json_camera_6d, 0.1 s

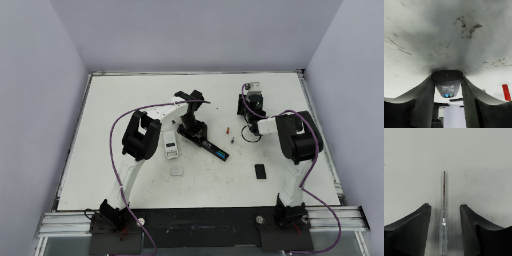R 255 -111 1132, 0 -57 82, 100 -3 -1, 41. L 41 57 1065, 22 62 75, 61 -69 39, 40. Camera 950, -2 -52 -85
{"right": {"position": [0.255, -0.111, 1.132], "rotation": [-0.029, -0.822, -0.568, 1.000, -0.026, -0.013], "gripper": 0.041}, "left": {"position": [0.041, 0.057, 1.065], "rotation": [-0.762, -0.373, 0.529, 0.609, -0.690, 0.391], "gripper": 0.040}}

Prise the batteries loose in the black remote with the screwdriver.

{"right": {"position": [0.250, -0.139, 1.121], "rotation": [-0.020, -0.763, -0.646, 1.000, -0.026, 0.000], "gripper": 0.040}, "left": {"position": [0.039, 0.059, 1.065], "rotation": [-0.787, -0.372, 0.493, 0.589, -0.691, 0.419], "gripper": 0.025}}
